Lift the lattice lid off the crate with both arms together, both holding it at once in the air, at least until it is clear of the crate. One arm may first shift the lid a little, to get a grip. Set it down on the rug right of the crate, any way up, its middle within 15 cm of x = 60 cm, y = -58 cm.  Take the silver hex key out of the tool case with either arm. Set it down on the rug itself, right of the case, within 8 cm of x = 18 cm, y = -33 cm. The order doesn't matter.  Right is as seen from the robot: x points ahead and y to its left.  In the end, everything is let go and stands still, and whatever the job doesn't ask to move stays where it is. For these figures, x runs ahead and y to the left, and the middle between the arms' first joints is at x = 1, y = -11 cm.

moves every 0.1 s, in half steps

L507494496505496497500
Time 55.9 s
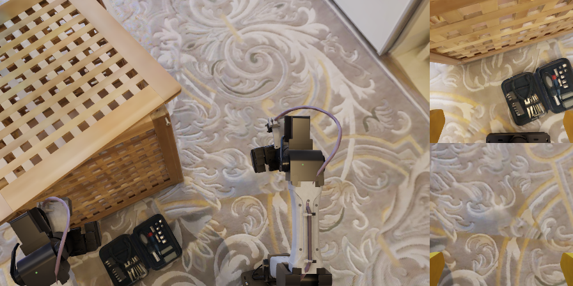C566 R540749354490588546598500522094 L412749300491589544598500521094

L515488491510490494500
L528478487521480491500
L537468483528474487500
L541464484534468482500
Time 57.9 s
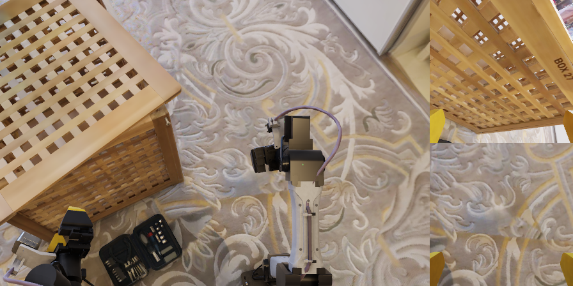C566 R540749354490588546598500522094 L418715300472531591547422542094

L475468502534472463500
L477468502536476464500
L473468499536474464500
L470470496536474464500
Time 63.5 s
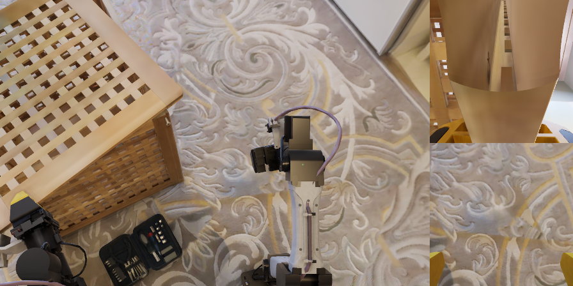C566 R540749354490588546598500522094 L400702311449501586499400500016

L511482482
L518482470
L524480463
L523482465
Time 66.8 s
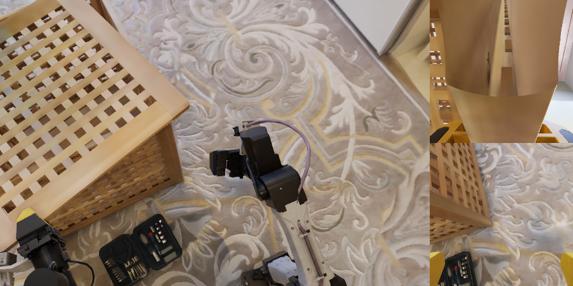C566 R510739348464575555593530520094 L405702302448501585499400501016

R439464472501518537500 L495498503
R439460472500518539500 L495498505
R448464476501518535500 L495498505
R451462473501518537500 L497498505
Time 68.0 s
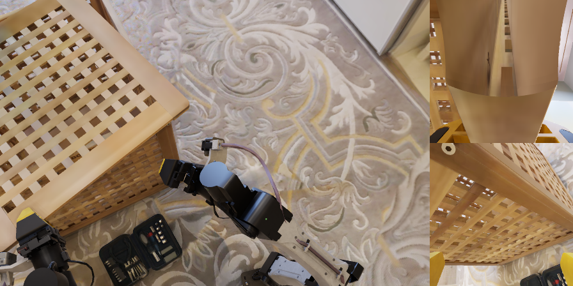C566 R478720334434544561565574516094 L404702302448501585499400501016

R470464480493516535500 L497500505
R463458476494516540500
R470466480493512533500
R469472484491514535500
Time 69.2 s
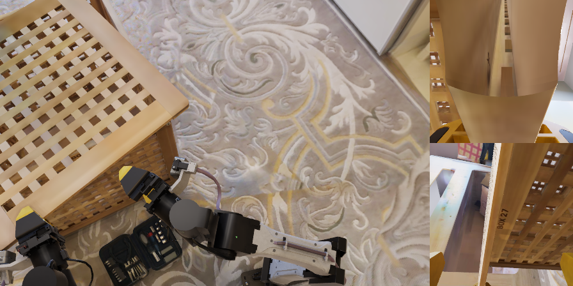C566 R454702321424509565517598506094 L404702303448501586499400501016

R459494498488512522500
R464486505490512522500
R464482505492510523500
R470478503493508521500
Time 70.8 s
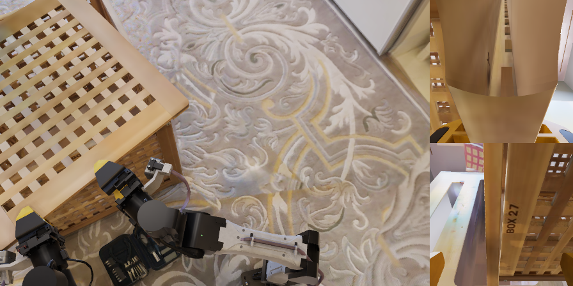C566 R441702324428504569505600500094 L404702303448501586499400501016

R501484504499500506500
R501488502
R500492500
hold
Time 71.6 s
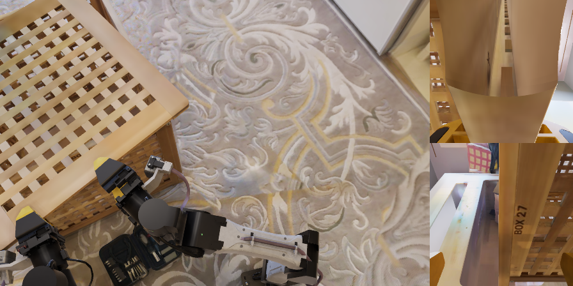C566 R441700325428502569503600500087 L404702303448501586499400501016

R480506520500500500473
R470508529500500500471
R463506530500498500483
R469500525501498502486
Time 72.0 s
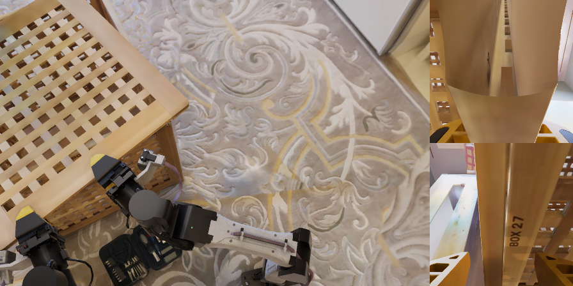C566 R436702330428503570504600499050 L404702303448501586499400501016

R474496520501498502493
R482494512501498502494
R487494509
R493494504501498502460
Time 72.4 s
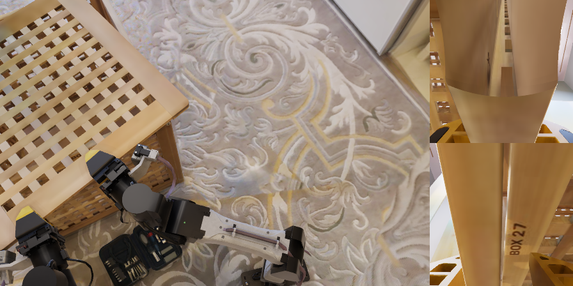C566 R433702332428503569503600499031 L404702303448501586499400501016

R497494503501500502460
R498496500501500502482
R500500500502500499485
R500500500502500499485
R500500500502500499485
R500492500 L500492498502498500490
R500482500504500499490 L502484499
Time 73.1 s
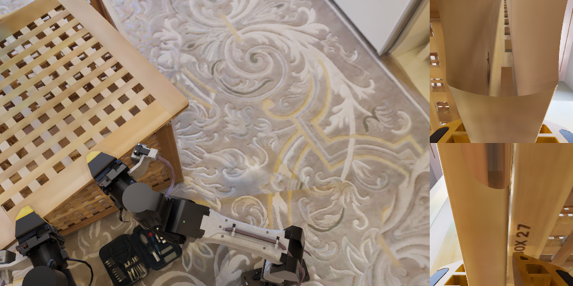C566 R433701333428502569502600498016 L404702303448501586499400501016

R501462502506500500490 L502464500505498503490
R503442503510502501490 L504446501507500504490
R510426502512502503490 L506430501509500504490
R516412502514504503490 L512416501511502507490
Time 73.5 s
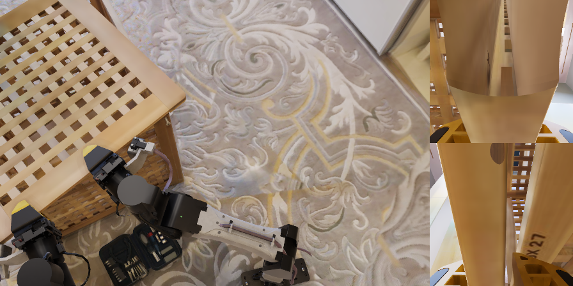C566 R432698335428504569503600497016 L403698305448504585497400502016

R521412499514504503490 L515416498513502507490
R526412496515502506490 L517418496514502510490
R525422490515502506490 L518426488515502512490
R523428483517500506490 L518434480517502513490
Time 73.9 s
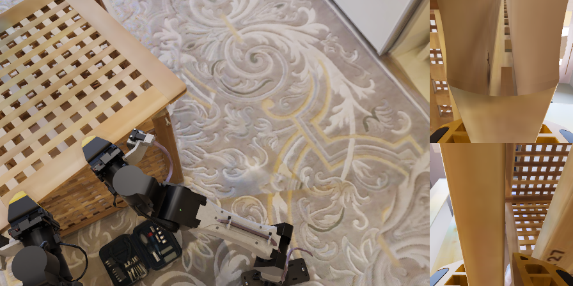C566 R432695338430506571505600496016 L403695309448506585495400505016

R522432477516498508490 L516440477517500513490
R523434475518498509490 L514442479515500512490
R523434475518498509490 L514444479515500512490
R523434475517498506490 L514442479515502512490
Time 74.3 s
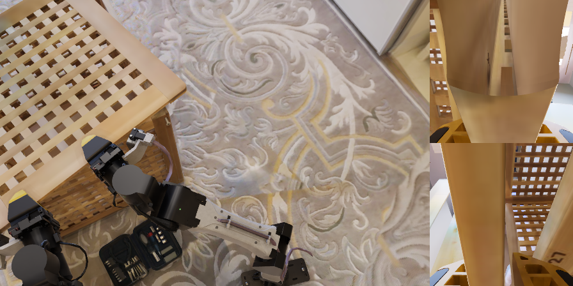C566 R432695339430506571505600496016 L403695309448506585495400505016

R523434475517498506490 L514442477515502512490
R523436475517498506490 L514444479515502512490
R521442476517496506490 L514450479515500512490
R517454482513496505490 L511462482512500509490
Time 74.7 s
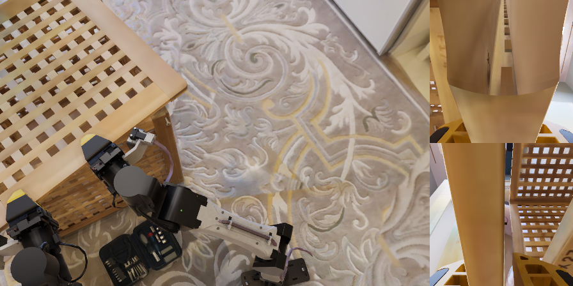C566 R433691338430503572503600499016 L403692308449503586497400502016

R515464481510496502490 L508470484508500508490
R517466482510496502490 L508472484508500508490
R517466484510496502490 L508472484508500508490
R525466492510500502490 L515470498508504508490
R534464503510502502490 L520470511508506508490
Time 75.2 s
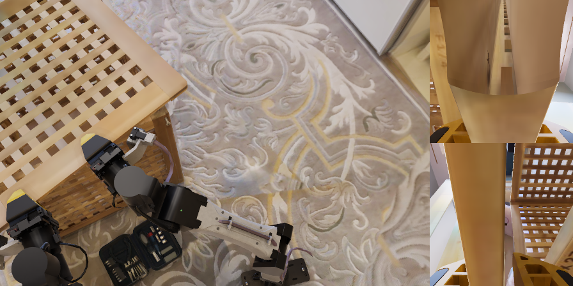C566 R433691338431502572503600500016 L404691309448503586497400501016

R553460520508506502490 L533466533508510508490
R568460534508510502490 L544466553507516506490
R580460541508512502490 L554468563507518506490
R583466540506510501490 L560472563505518505490
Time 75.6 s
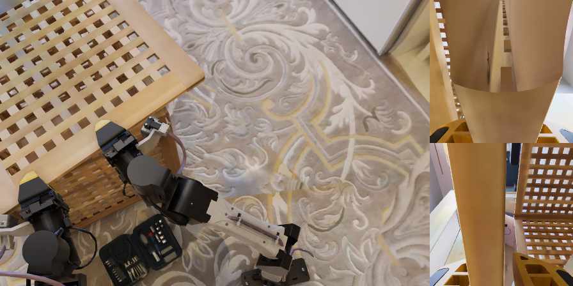C566 R442687345437500578502600502016 L411688318455499589498400498016

R576472534506508501490 L556476554502514507490
R577478530503506503490 L559482550500514506490
R576484532501504502490 L562486549500512506490
R580488533500504500490 L567490552499512506490
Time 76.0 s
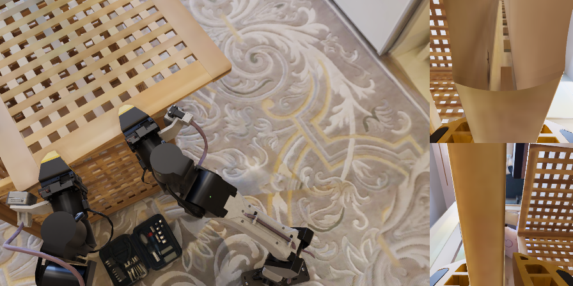C566 R454683352443498582502600504016 L421684327461497592499400496016

R562492524 L552494540498510508490
R565492521500500502490 L554494539498510508490
R571492522501500502490 L560494538498510508490
R582490525501502504490 L572492543498510510490
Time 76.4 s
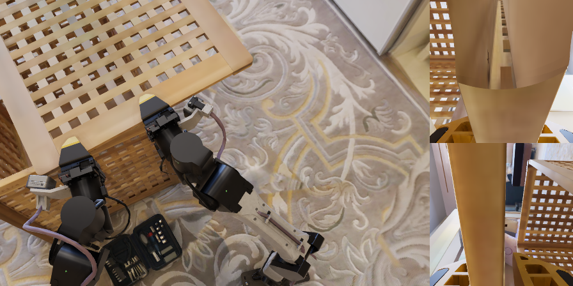C566 R465682358447498585502600504016 L430683334465496594499400495016

R568492515 L559494536498510508490
R573492515501502502490 L562494532498510508490
R577492516501500502490 L566496533498510508490
R584492519501500502490 L575496538498510508490
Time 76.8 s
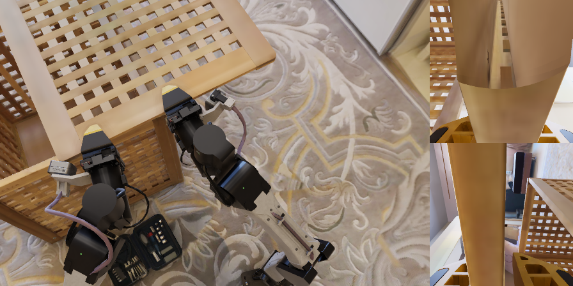C566 R476681362451497587502600504016 L440682340469495595499400494016

R567494511 L562498530498510508490
R571494506500500502490 L565500529498510508490
R579494508501502504490 L570498526498510508490
R586492510501500504490 L579498531498512510490
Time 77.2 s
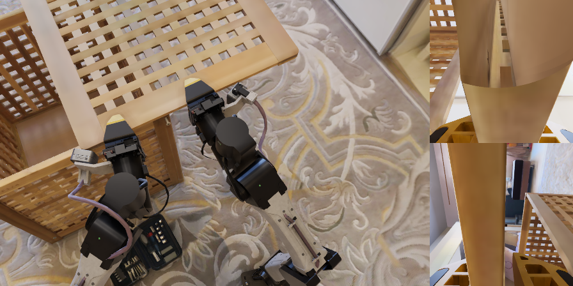C566 R487680366454498589502600504016 L451681346472494596499400494017

R571494506 L563500527498512510490
R572494502501500504490 L566502525498512508490
R578494501503500505490 L571500522498512510490
R591492501505502505490 L582500525498512510490
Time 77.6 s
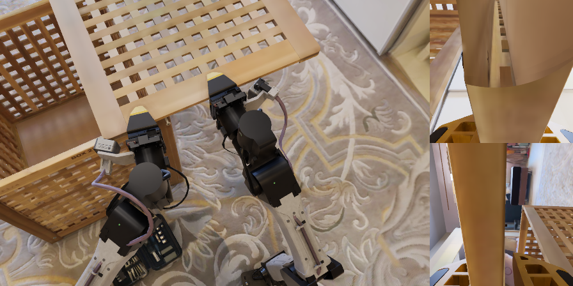C566 R499681370457499590502600502016 L462682351476494597499400494017

R574490494505502505490 L567500519498514508490
R574490492505502505490 L568500517500514508490
R580492494505502505490 L570502516500512508490
R590496496505502505490 L583506521500514508490
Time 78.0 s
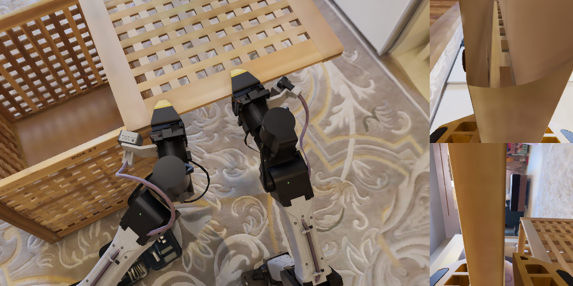C566 R511682373460499592503600502016 L474683355479494598499400493017

R572494492505502505490 L566504517498514508490
R571494489505502505490 L562506516498514508490
R575496490507502506490 L566508515498512508490
R587500491507502506490 L578514518498514508490
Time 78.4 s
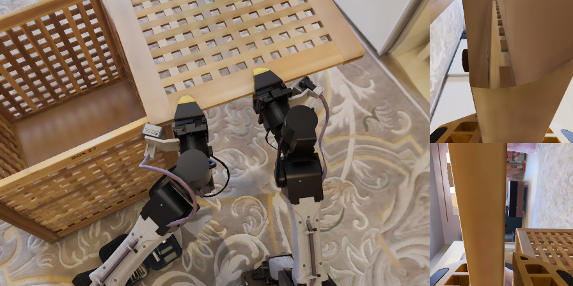C566 R524685375464500593502600501016 L485685359483494598500400494017

R569494487507502506490 L561508512500514508490
R566498486507502506490 L559514511499514506490
R569502487509502506490 L561518512498512508490
R582508488509504506490 L572526516499514506490
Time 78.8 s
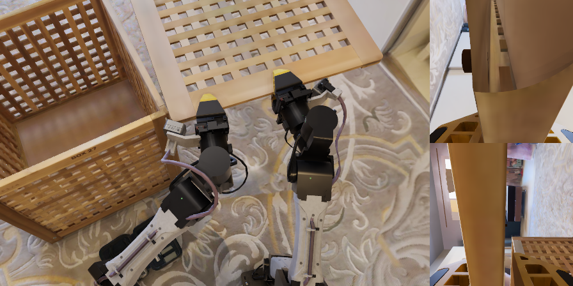C566 R535690378466501594501600499016 L496689362487494599501400494018

R566500484509504504490 L557520512499514504490
R560506484507502504490 L551526511497512503490
R561514487507502506490 L552536513495512503490
R568524491505504505490 L559546519495512503490
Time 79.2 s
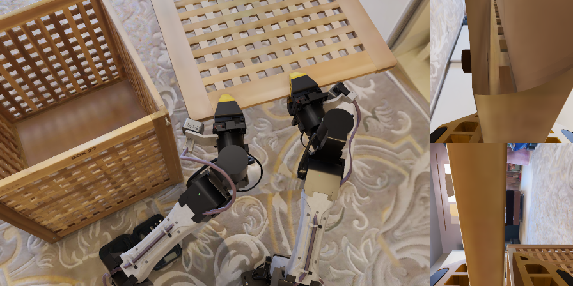C566 R544696380468502595501600498016 L505695365490495599501400495018

R554514489505504503490 L546538516495512503490
R550520490505504503490 L541544517493512502490
R551528494505504503490 L541554519493510502490
R557542496503504503490 L546568522492510500490
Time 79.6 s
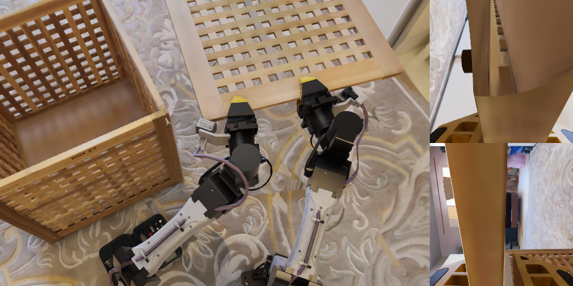C566 R552704382469503595500600497016 L512703368492497600501400497018

R548530492501506502490 L537560518492510500490
R543536494 L532568519490510498490
R540544498502504500490 L530576520490508498490
R545556503500504500490 L535590523488508497490
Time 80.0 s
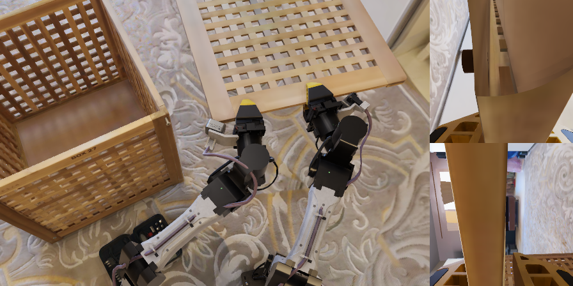C566 R557713383471505596500600495016 L517711371495499600502400499018

R539542500 L528578520490508498490
R537546501499502498490 L528584522488506497490
R534554505498502500490 L526590521488504497490
R535568507498500501490 L527604523486504497490
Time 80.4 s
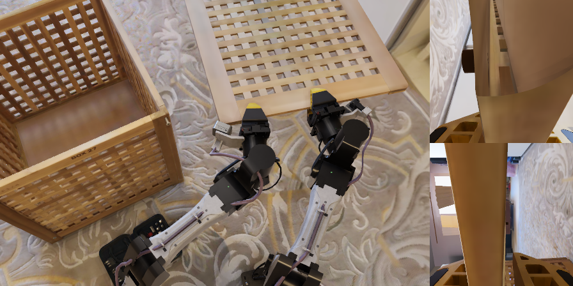C566 R562723385473508596501600492016 L522721374497502600501400502018

R530554504 L520592520488504497490
R528558503496500499490 L518596519486504497490
R528556503498500500490 L518594519488504497490
R532566504498502500490 L521602522486504497490
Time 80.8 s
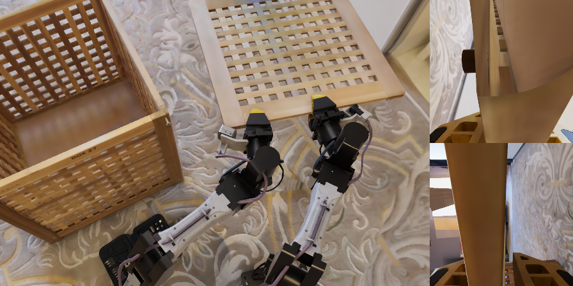C566 R565735388474512596502599488016 L525732376497505600500400505018

R526554503 L516590517488504499490
R525560500496500501490 L516596517486504498490
R527558501498500500490 L514598516486504497490
R527566501498500500490 L514606516486504497490
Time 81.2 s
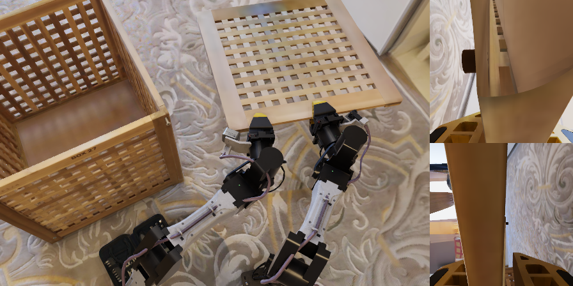C566 R568747390476516596502599484016 L528744379499509600499400509018

R521552497 L512590511488502497490
R522556495498500501490 L510596511486502498490
R522558495498500501490 L510598511488502499490
R523568498498500501490 L512606511488502497490
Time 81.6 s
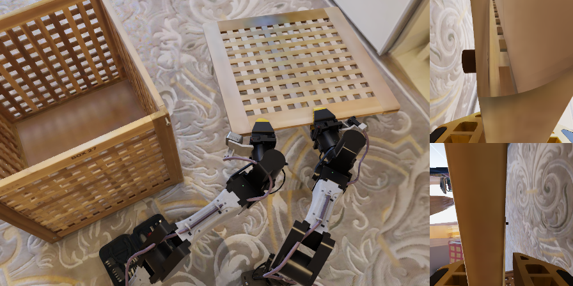C566 R572758391478519596503598481016 L531756381501513599499401513018

R520552495 L506592508488502499490
R518558494498498501490 L505596505486502498490
R518562492498498501490 L505600505485502500490
R518568494497498503490 L507606506487502501490
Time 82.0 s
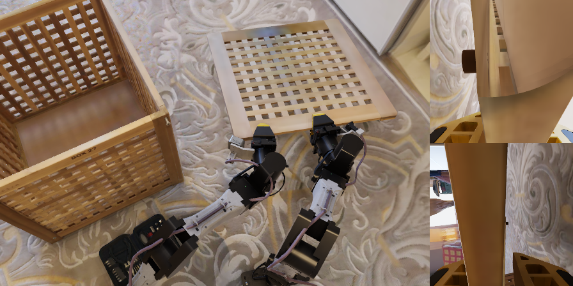C566 R574770392479523595503597477016 L533767383502517599498401517018

R517576492 L505614503486502498490
R517578492498498501490 L503616503486502498490
R511554488 L500592500487502501490
R509544488500496502490 L499584498488500499490
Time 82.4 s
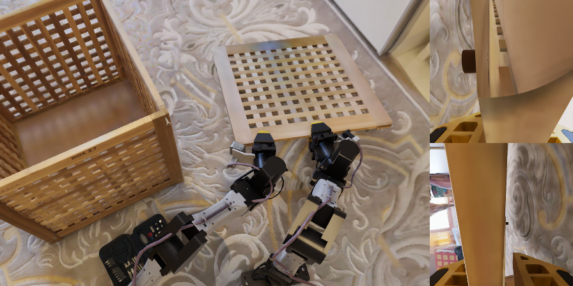C566 R576784392481528594504596472016 L535781384504521598498402521018

R507534487501496502490 L497574497490500499490
R505524489503494505490 L495564497491498502490
R503526488503494505490 L491564494491498502490
R502530486500496506490 L489564493489498503490
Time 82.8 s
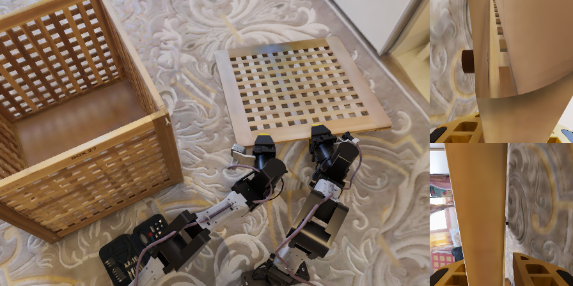C566 R577788393481527594506596473016 L536786385505521598496402521018

R500534485500496508490 L489568493488498505490
R500530484498496508490 L490562491488500505490
R503532482498496510490 L488560491490500506490
R503534482496498509490 L488564491488498505490
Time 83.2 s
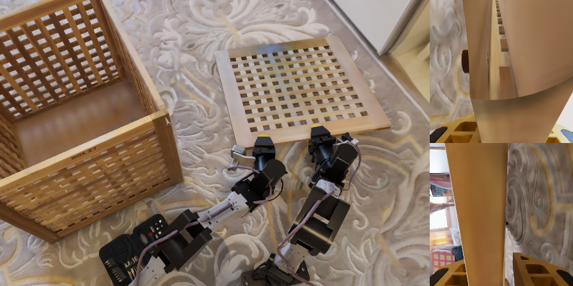C566 R577790393481526595506597475016 L537789385505521598495403522017

R501538482496496509490 L488566491488498507490
R501538482494498509490 L488568491488498507490
R503542480494498509490 L488570491488498507490
R503540480491498510490 L486568490488498507490
